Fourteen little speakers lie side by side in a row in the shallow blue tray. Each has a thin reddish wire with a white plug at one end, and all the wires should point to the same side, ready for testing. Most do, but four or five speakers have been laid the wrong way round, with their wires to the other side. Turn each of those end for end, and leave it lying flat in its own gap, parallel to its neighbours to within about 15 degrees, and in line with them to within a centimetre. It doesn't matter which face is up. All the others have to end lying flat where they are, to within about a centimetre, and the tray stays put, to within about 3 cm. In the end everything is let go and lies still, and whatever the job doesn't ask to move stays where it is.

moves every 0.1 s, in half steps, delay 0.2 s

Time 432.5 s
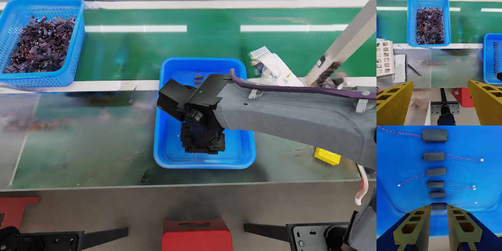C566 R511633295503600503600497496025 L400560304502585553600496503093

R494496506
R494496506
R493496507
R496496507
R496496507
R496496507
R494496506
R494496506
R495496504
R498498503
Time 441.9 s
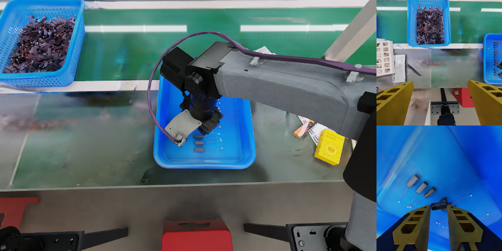C566 R503629306492600503423492563026 L400560304502585553600496503093

R498498496503448499490
R498504496501462498490
R501508496499474497490
R501512496498482496490
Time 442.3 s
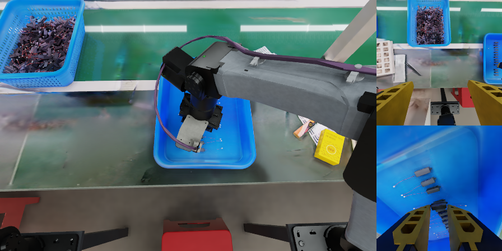C566 R503629305493600501405493531026 L400560304502585553600496503093

R502518494498488496490
R502522494496492495490
R502522494496494495490
R502518494495496497490
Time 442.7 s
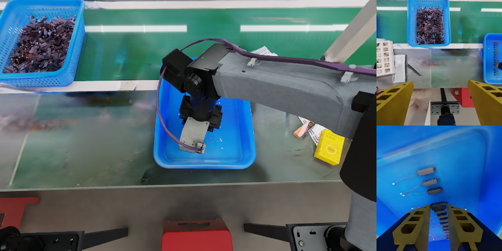C566 R504630305494600500403494524026 L400560304502585553600496503093

R501512496
R498504496
hold
hold
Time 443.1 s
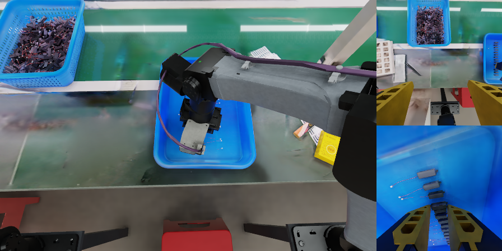C566 R504633304496600498403496523026 L400560304502585553600496503093

hold
hold
hold
hold
hold
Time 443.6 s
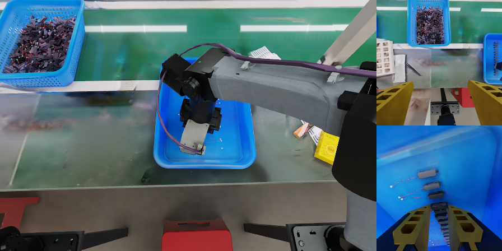C566 R504633304496600498403496522026 L400560304502585553600496503093

hold
R501504498
R502510497499500497490
R502514497498500496490
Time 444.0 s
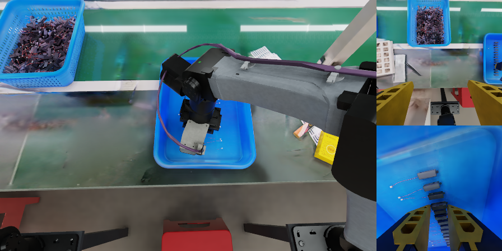C566 R504633304496600498402496522026 L400560304502585553600496503093

R504514498
R504510501
hold
hold
hold
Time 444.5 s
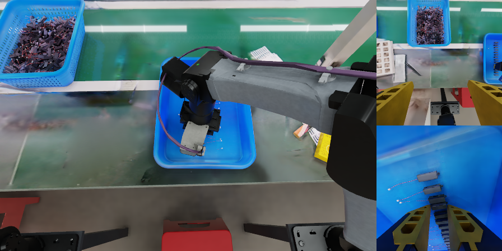C566 R505635304497600496402498522026 L400560304502585553600496503093

R500498500500500500526
R500498500500500500526
R500492500500500500517
R500484500
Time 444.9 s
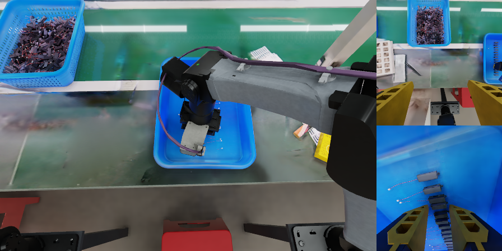C566 R505635304497600496402498522050 L400560304502585553600496503093

R500462500
R500442500
R503430524501504498500
R509430547499510497500
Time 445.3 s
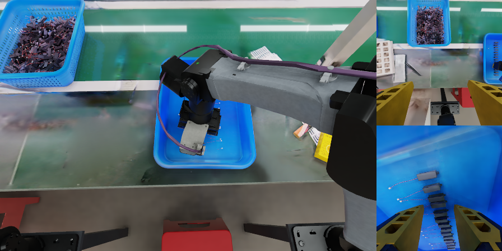C566 R504634304497600497402498522051 L400560304502585553600496503093

R515466549499510497500
R526514537496510492500
R530544513492506487500
R519538503492502490500
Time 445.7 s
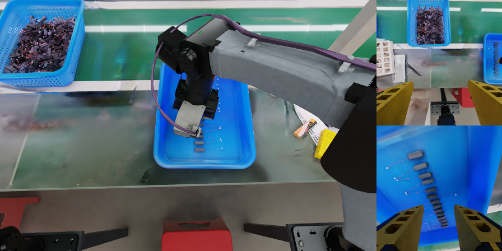C566 R502624312492600501404492525051 L400560304502585553600496503093

R512526501497502493500
R506518502
R506520502
R506526502
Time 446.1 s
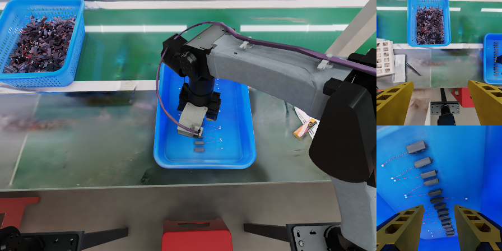C566 R504630313496600497404497527051 L400560304502585553600496503093

R506530502
R506524502
R505524503
R505526503
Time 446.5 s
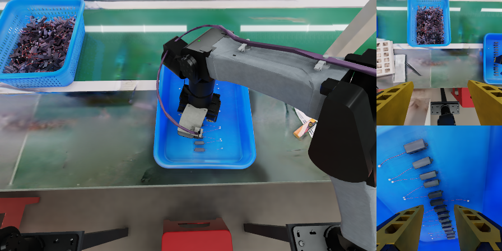C566 R504632313496600497404497527051 L400560304502585553600496503093

R506522502
R506520502
R506514502
R506512502
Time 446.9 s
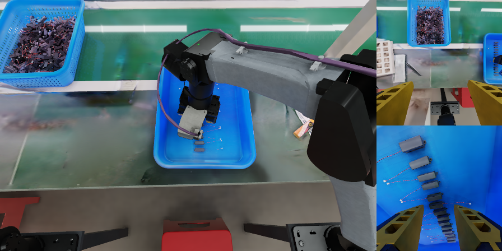C566 R504634313496600497404497527051 L400560304502585553600496503093

R506512502
R506512502
R506510502
R505506503
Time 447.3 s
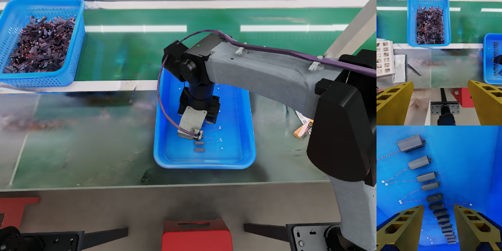C566 R504634313496600497404497527051 L400560304502585553600496503093

R505504503
R503500502
hold
hold
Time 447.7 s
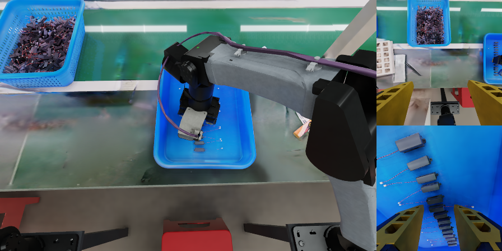C566 R504635313497600497404498527051 L400560304502585553600496503093

hold
hold
R503500502
R505500503
R503500502
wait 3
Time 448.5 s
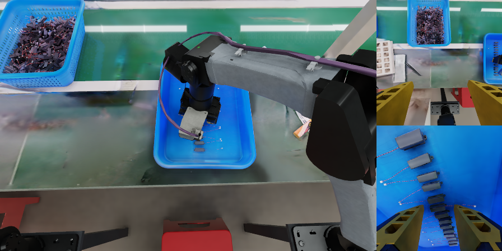C566 R505635314497600497404498528051 L400560304502585553600496503093

R500498500500500500489
R500498500500500500489
R500498500500500500483
R500498500500500500488
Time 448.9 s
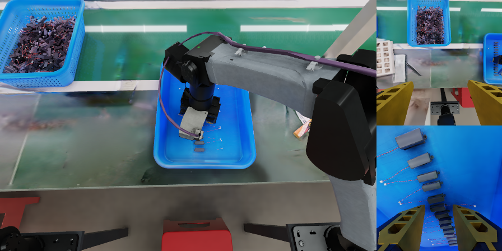C566 R505635314497600497404498528043 L400560304502585553600496503093

R500498500500500500484
R500496500500500500489
R498482503502500504493
R496466507506500506493
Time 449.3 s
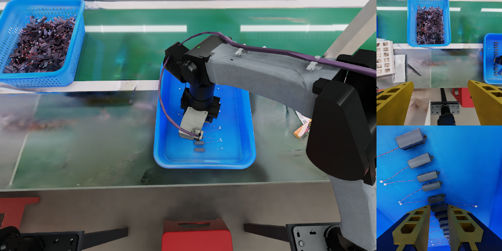C566 R505635314497600497404498528026 L400560304502585553600496503093

R492446509509500511493
R491426511514500514490
R489416512516500516490
R489410512518500517490
R489424512513528516490
R492444509507558514490
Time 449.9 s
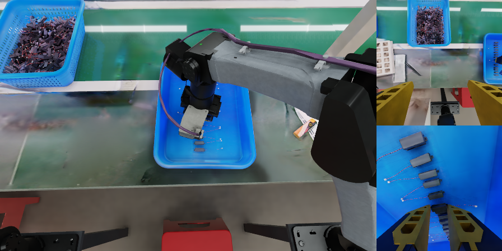C566 R505632314495600499404496528026 L400560304502585553600496503093

R494456506503598514490
R494458506499628516490
R494458506498648518490
R494458506498660518490
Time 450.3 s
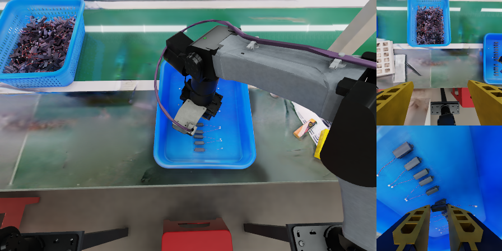C566 R504629315493600502415493553026 L400560304502585553600496503093

R494458508498666518490
R494458508498668518490
R493458507498668518490
R493458507498670518490
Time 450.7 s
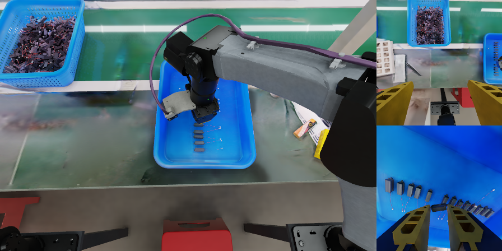C566 R504629318493600506474493596026 L400560304502585553600496503093

R493458507498670518490
R493458507498670518490
R493458507498670518490
R493458507498670518490
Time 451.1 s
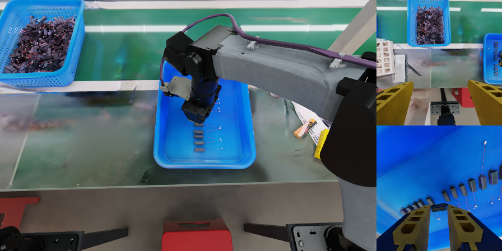C566 R506629321496600508551496586026 L400560304502585553600496503093

R493458507498654518490
R494458508499638516490
R496474507499604512490
R497486505498574506490
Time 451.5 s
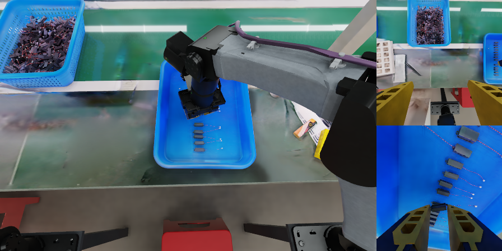C566 R509629320499600507597499526026 L400560304502585553600496503093

R498496503498550503490
R499502502499536502490
R499508502498526499490
R500514500497516498490
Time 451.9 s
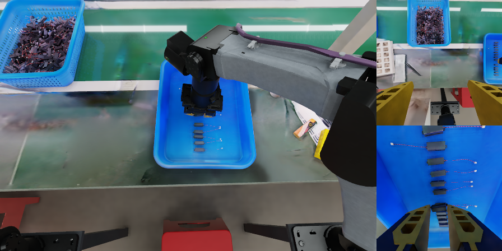C566 R511629320500600506599501489026 L400560304502585553600496503093

R500518500497510498490
R500518500497506498490
R500514500497504498490
R500512500
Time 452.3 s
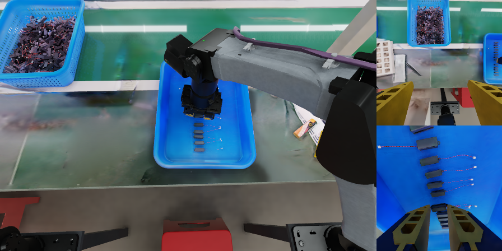C566 R511631319502600505598499482026 L400560304502585553600496503093

R499506502
hold
hold
R498498503
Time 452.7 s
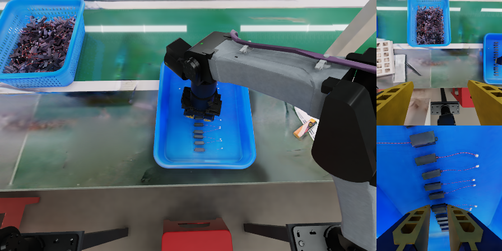C566 R512633319503600503598498481026 L400560304502585553600496503093

hold
hold
R498498503
R496496502
R496496502
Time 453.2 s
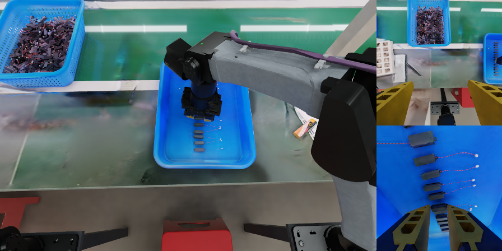C566 R512633319503600503598497481026 L400560304502585553600496503093

R496496502
hold
hold
hold
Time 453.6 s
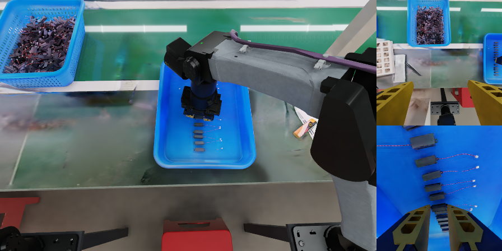C566 R511633319503600503598498480026 L400560304502585553600496503093

hold
R502506497498500499490
R502512497498500496490
R503516495
R503516495
R502510497
R502506497
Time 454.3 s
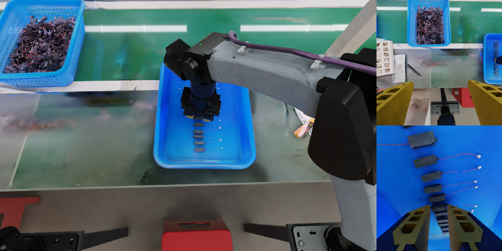C566 R511634319504600503598497480026 L400560304502585553600496503093

R502506497
R502506497
R502506497
R502506497
R502506497
R502506497
R501504498
hold
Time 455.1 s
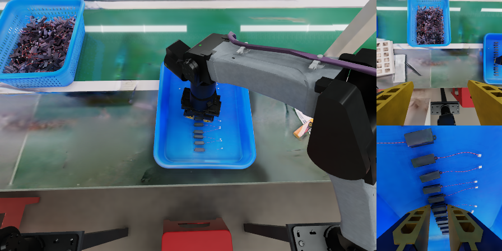C566 R512635319504600502598496480026 L400560304502585553600496503093

hold
hold
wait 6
R501500503500500500526
R501498503500500500526
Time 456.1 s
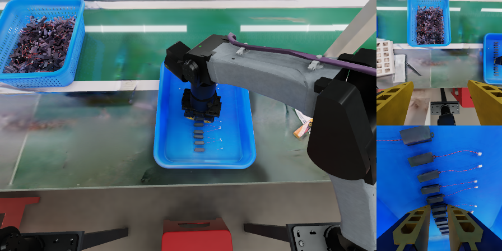C566 R512635319505600502598496480026 L400560304502585553600496503093

R502490501498500499518
R501482498
R501458498
R501434498
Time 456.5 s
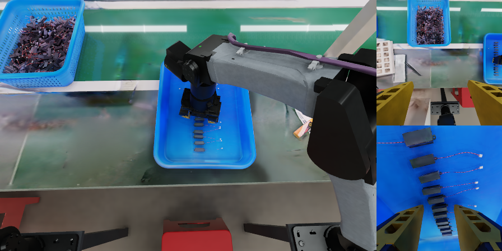C566 R512635319504600503598497480051 L400560304502585553600496503093

R502426523498504499500
R507428543497510498500
R514446548493512496500
R526476554493514496500
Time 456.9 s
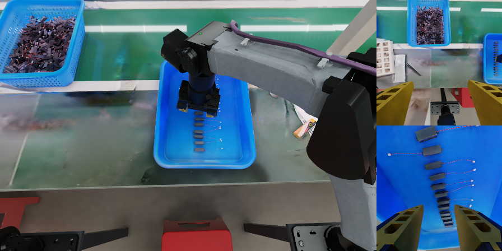C566 R509627323502600505598500479051 L400560304502585553600496503093

R531496554493516496500
R525500560497514501500
R517496543497510501500
R517510526496508499500
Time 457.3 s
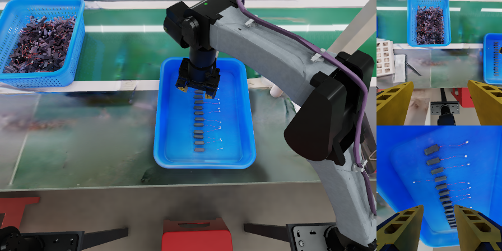C566 R510624337499600508596503471051 L400560304502585553600496503093

R514524512492506497500
R512532511492506497500
R508526510494504498500
R511522502492504497500
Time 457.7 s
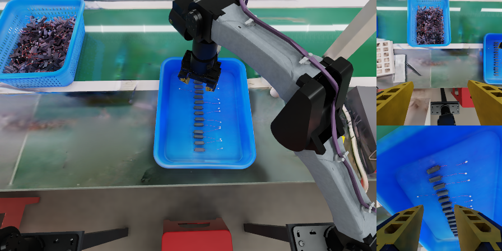C566 R511626342499600509595504468051 L400560304502585553600496503093

R510514499492502497500
R508512496492502497500
R508514491491502496500
R513516487489502495500
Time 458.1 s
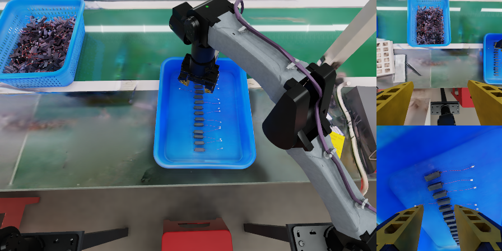C566 R511631344500600508594503466051 L400560304502585553600496503093

R513510487491500496500
R512508489492500497500
R511508491492500497500
R511508491492500497500
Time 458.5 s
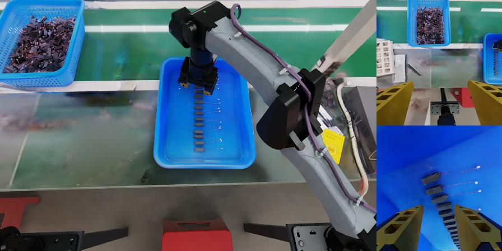C566 R511634343501600506594501466051 L400560304502585553600496503093

R508506491494500498500
R508506491494500498500
R508504491494500498500
R509502494
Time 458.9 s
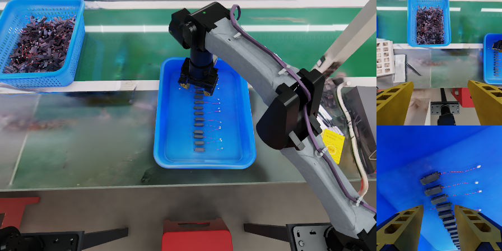C566 R511635343502600505594500466051 L400560304502585553600496503093

R505496496
R505494496
R505496496
R503496495
R502496494
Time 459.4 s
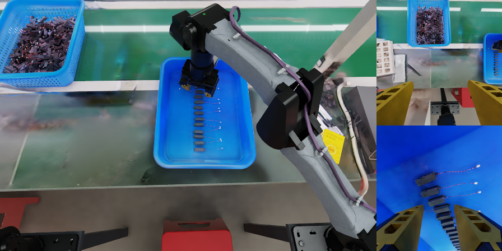C566 R512636343503600504594499466051 L400560304502585553600496503093

R501494496
R501494496
R501494496
R501494496
R501494496
R498494499
R496494502
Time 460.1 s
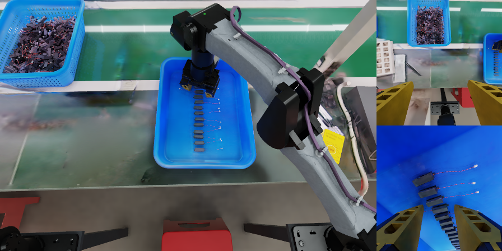C566 R513636342504600503594498466051 L400560304502585553600496503093

R495496504
R495500504
R496502502
R496502502
